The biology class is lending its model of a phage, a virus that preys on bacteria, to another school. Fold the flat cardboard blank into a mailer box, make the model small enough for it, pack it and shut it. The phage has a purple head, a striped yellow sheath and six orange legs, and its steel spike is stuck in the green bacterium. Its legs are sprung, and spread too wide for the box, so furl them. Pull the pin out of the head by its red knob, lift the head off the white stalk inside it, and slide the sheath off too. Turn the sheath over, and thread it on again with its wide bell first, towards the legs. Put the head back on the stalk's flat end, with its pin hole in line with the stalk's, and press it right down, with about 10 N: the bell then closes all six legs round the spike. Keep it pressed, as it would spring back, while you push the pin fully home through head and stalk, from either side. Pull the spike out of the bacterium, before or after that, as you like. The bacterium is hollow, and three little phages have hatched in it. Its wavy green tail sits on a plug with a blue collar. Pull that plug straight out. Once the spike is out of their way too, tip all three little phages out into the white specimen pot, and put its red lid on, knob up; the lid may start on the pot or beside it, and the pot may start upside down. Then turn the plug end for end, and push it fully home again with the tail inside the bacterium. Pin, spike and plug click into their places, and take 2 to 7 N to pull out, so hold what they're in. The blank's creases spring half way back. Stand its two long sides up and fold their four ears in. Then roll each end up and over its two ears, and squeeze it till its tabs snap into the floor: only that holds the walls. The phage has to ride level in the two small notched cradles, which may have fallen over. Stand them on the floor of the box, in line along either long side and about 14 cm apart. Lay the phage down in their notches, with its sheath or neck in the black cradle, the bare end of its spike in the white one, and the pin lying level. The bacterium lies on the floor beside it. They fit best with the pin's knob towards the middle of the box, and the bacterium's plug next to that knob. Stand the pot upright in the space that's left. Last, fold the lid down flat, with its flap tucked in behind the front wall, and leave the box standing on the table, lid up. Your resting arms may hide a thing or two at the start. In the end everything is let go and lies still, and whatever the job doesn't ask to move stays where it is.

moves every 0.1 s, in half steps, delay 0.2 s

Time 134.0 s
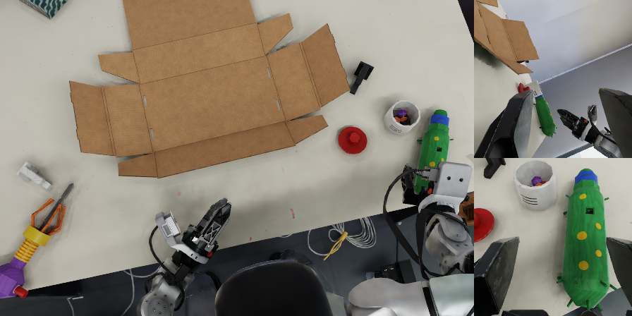C574 R579719307507555583599503490064e584652254 L491712289556480580514407467051e467715208

R380524542468454494500
R418530529465464491500
R457536516469474490500
R492522508484488492500
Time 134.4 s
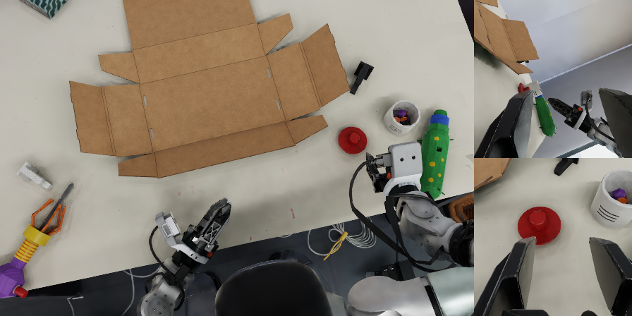C574 R559721315483560578598502519043e584657258 L491712289556480580514407467051e467715208

R495508505495496497500
R497500503
R493496502
R493496502
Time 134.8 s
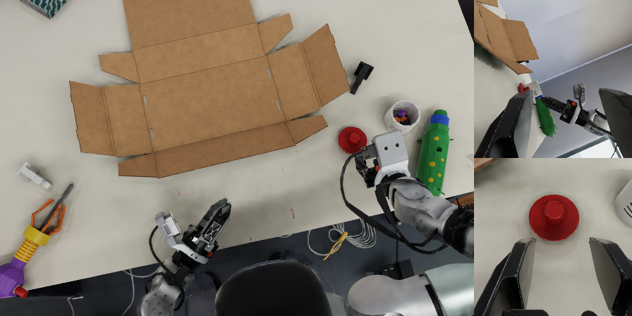C574 R557725316481569570596500527043e584658260 L491712289556480580514407467051e467715208

R493496502
R495498503
R496498501
hold
hold
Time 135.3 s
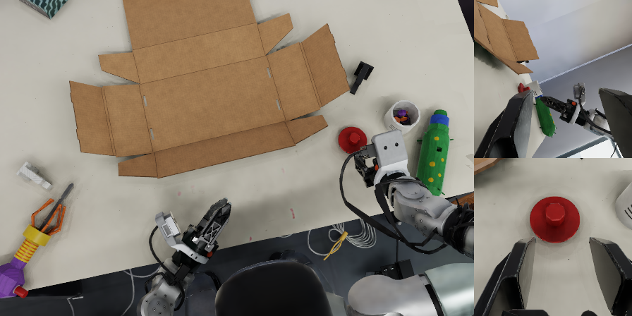C574 R556725316481568570596500527043e584658261 L491712289556480580514407467051e467715208

hold
hold
R490520522
R478540544
R483546551
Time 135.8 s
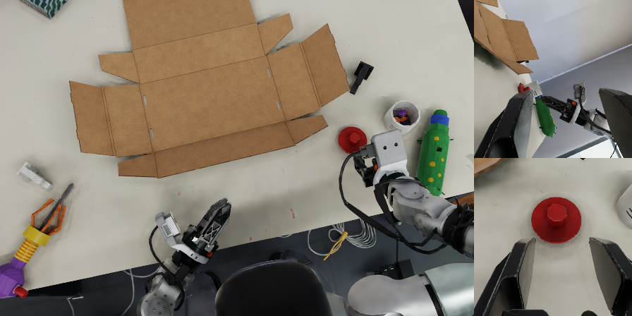C574 R555725316480568570596500527043e583659262 L491712289556480580514407467051e467715208

R500536548
R504524534
R504514524
R503506513500500500460
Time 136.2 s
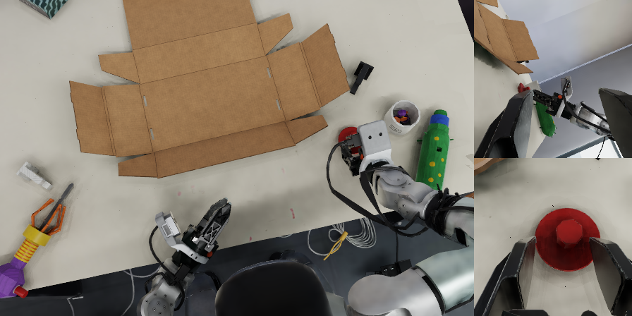C574 R552733323480568570596501527043e581667268 L491712289556480580514407467051e467715208

R500502506500500500460
R498502501498498500473
R498502500498498500481
R498502500498498500481
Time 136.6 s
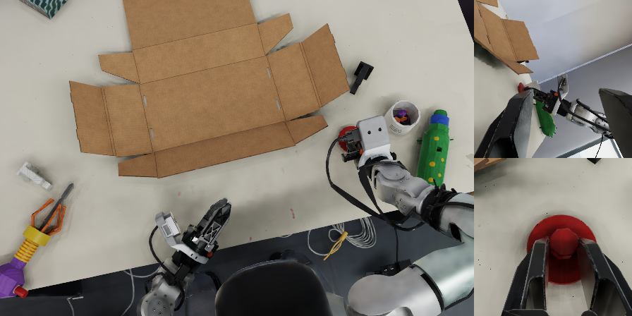C574 R552734326481568571597500526020e580669269 L491712289556480580514407467051e467715208

R498502500500498500481
R498478500
R498454500
R503434497
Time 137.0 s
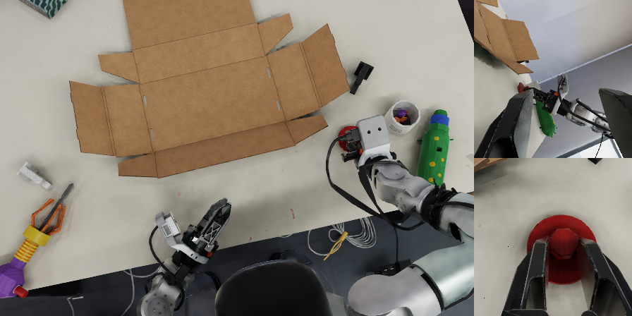C574 R552733326480568570596500527020e581668269 L491712289556480580514407467051e467715208

R509430496
R539442491
R563456489
R583470488
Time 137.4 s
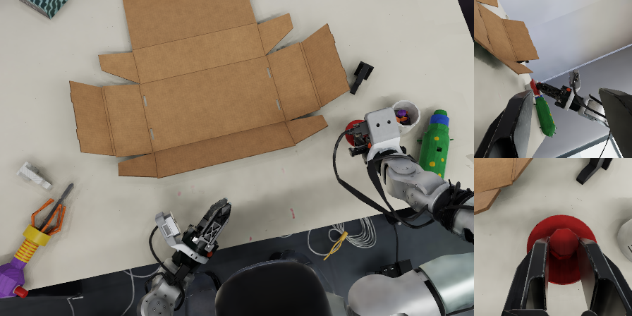C574 R554723326480568570596500527020e582661265 L491712289556480580514407467051e467715208

R591476490
R582486496
R567488505500502498490
R554492507
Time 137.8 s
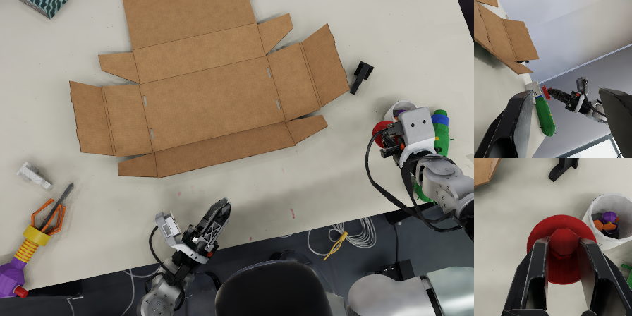C574 R567718323479569569596502527020e583655259 L491712289556480580514407467051e467715208

R550492505
R539494502
R533496500
R525496500
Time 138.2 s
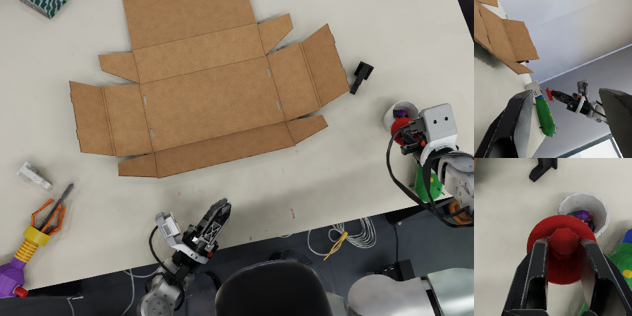C574 R574717325479569570596503527020e584655258 L491712289556480580514407467051e467715208

R519498499
R513498499
R513498499
R513498499
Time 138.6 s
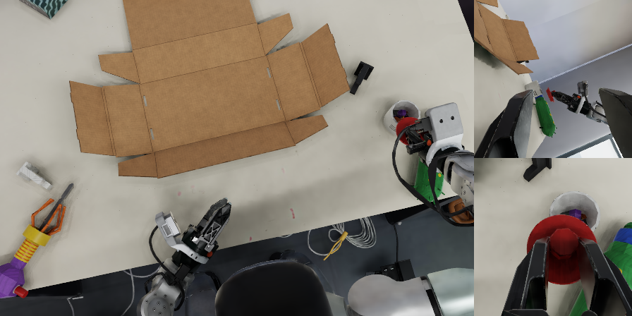C574 R576716325479569570596502527020e584655258 L491712289556480580514407467051e467715208

R513498499
R511498499
R506498500
R504498501
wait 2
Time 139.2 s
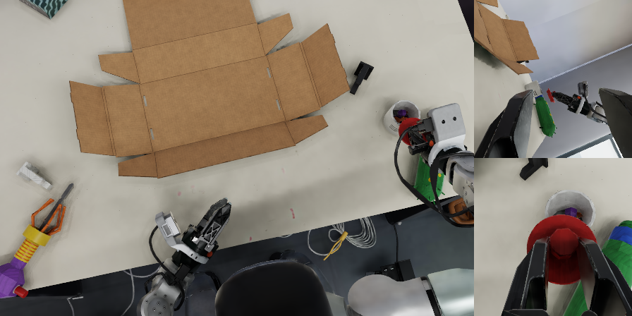C574 R577716324480569570596501526020e584655258 L491712289556480580514407467051e467715208

hold
hold
R498506524
R496512547
R495510544
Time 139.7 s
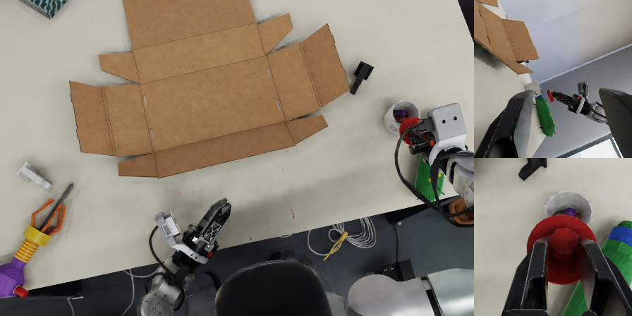C574 R578717325480569570596501526020e584655258 L491712289556480580514407467051e467715208

R500504541
R498502539
R492506539
R496502532500498500490
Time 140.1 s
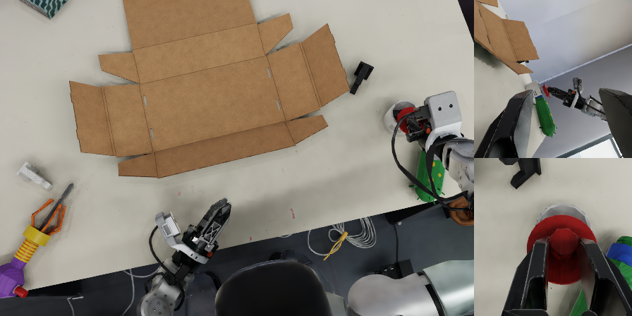C574 R578719332481569570597501526020e583659263 L491712289556480580514407467051e467715208

R497500522
R497504514
R494508507
R492510506
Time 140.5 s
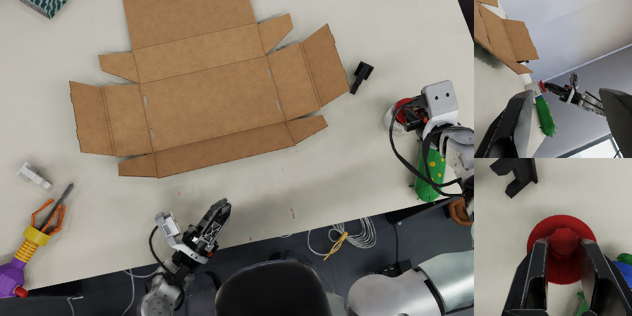C574 R578720336481570569596500526020e581663267 L491712289556480580514407467051e467715208

R493512504
R493514502
R493514502e502520499
R495510503e502516499
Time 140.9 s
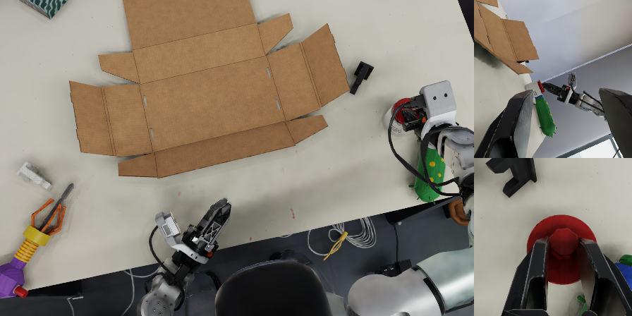C574 R578722337481569569596500527020e581664268 L491712289556480580514407467051e467715208

R492500506
R491500504
R491500502
R491502502
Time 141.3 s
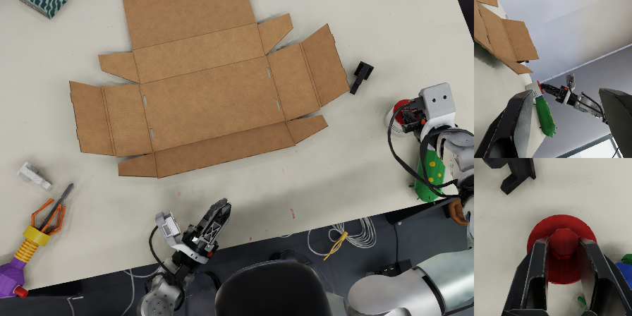C574 R578723337481569570596500527020e581666267 L491712289556480580514407467051e467715208

R492502500
R494502500
R494500500
R496500499
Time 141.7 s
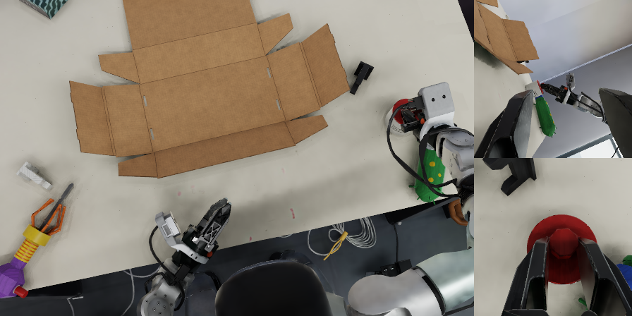C574 R578723337481569570596500527020e581666268 L491712289556480580514407467051e467715208

hold
hold
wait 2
R500500500498500500517 L489508510507496529490
R500500500498500500517 L479514517514492557490
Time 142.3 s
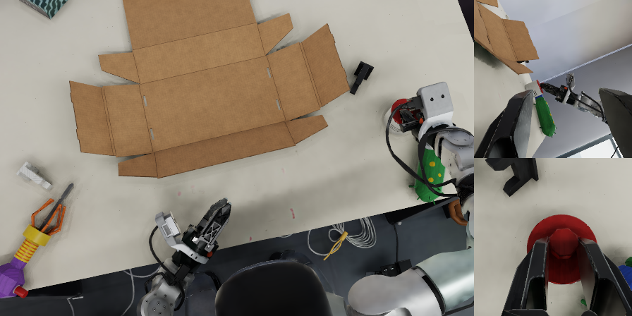C574 R577723337480569570596501527020e581666268 L491712289556480580514407467051e467715208

R502500500500502500514 L469516525523492578494
R504500501 L464516528526492583500
R506482491 L462516529530496584500
R507464481 L462514529533498583500
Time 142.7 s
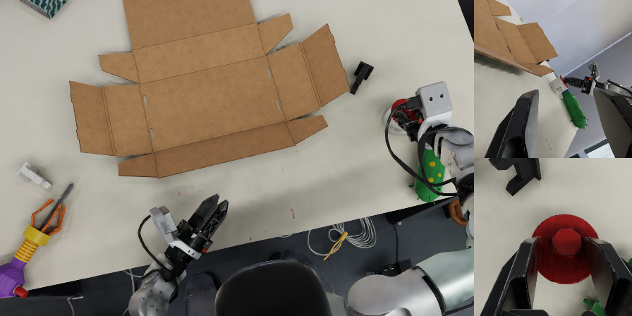C574 R576723337479569569596501527036e581665267 L487715292559493580544419461042e462714210

R503452480 L462516527533502581500
R500446485 L460518527533504581500
R496454491 L460520527535508581500
R496460493 L462518527535512581500
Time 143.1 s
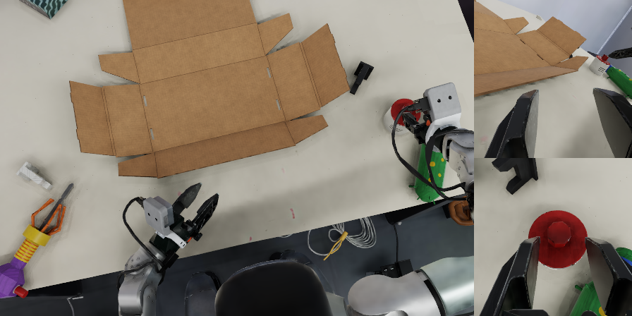C574 R578718334481570569596499527036e583661264 L480717296560507580574457448042e455712214

R495472497 L466518527536514579500
R496476499 L469516525536518579500
R498484501 L473516524536522579500
R500488502 L473516524536524579500
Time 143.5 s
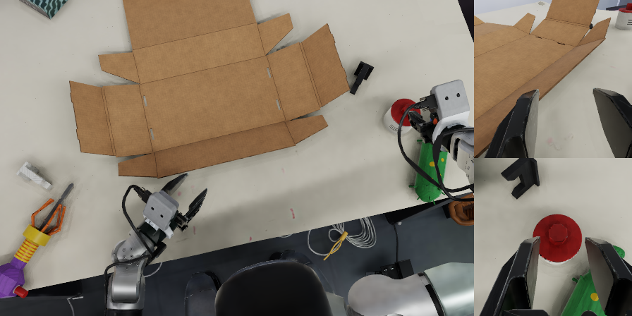C574 R579712332481570569596500527036e583658262 L475720300560519577578506438042e449710218

R497492503 L478514523534526579500
R497490503 L482514520532528578500
R499490504 L489512518526524567500
R499492504 L492508515521520555500
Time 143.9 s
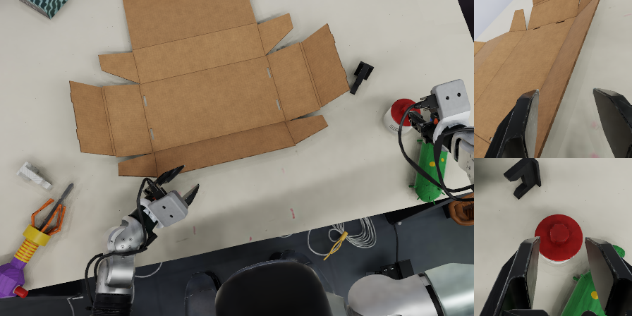C574 R578712332481570568596500527036e583657262 L472722304561533572554550432042e444707224

R499494504 L493504513516514541500
R501494502 L491500512514512533500
R501496502 L491496512511506523500
L488494514508504517500
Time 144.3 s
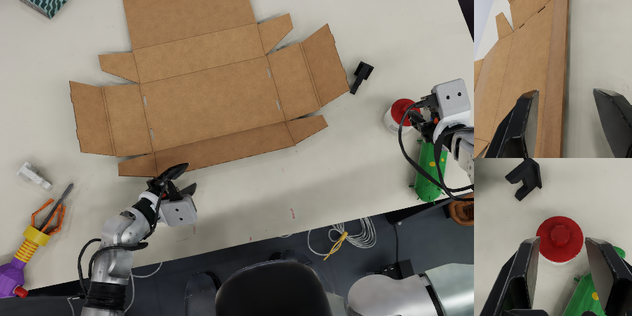C574 R578711332480570569596501527036e583657261 L473725305559544568526570433042e441704227

L489492512508500510500
L489490512507500506500
L487490511505498505500
L487490509
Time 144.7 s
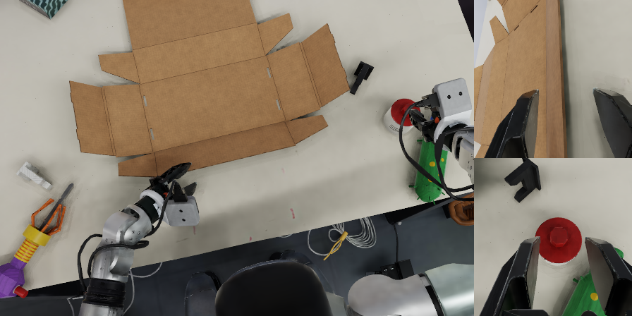C574 R578710333481569569596500526036e583657261 L473725305558546567518573434042e441703228

L487490509503496503500
L489490510
L492492506
L497496503
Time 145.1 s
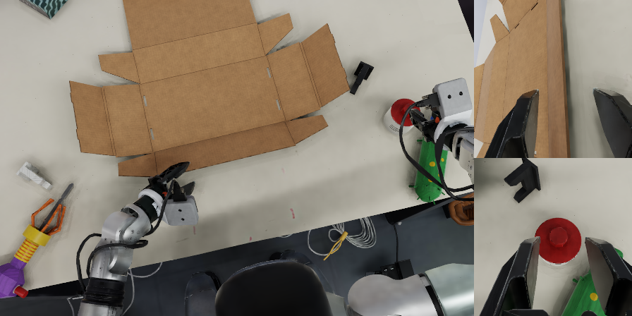C574 R578710333481569569596500526036e583657261 L472725306557547568517574435042e441703229

hold
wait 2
R494502499500498500500e500500502
R486504498498494501500e500502502
R470512495495488503500e499506504
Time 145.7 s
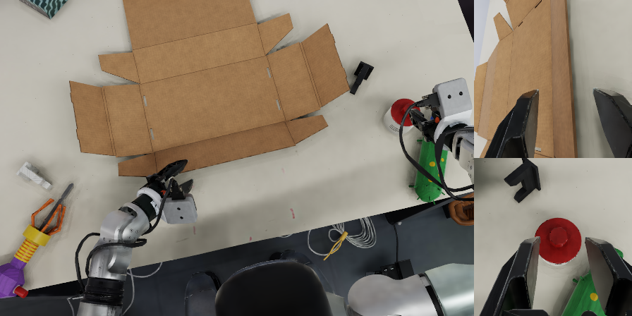C574 R578710333481569570596500526036e583657261 L472724306556546568517574436042e440703229

R455518489493480504500e501510504
R442520485493474504500e501512504
R426522481492468508500e500516506
R415520476493462511500e500518506
